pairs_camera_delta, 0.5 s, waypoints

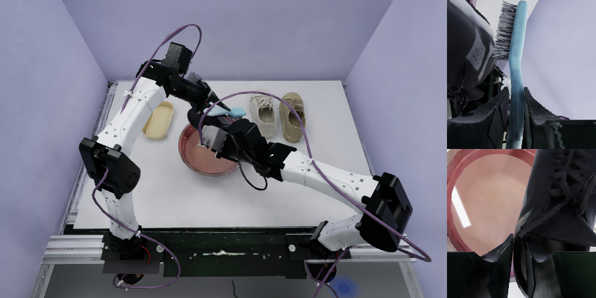R -2 -11 784, -62 -20 76, 34 -94 2, 11. L 3 -117 722, 77 23 59, 52 -76 -38, 17. Camera 849, 0 -50 -86

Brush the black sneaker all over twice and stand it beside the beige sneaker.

R: position x=-33 y=-11 z=-27 rotation rx=-23.1 ry=-21.7 rz=+19.2 grip=-11 | L: position x=-47 y=-55 z=-19 rotation rx=+5.6 ry=+0.7 rz=-11.9 grip=-17
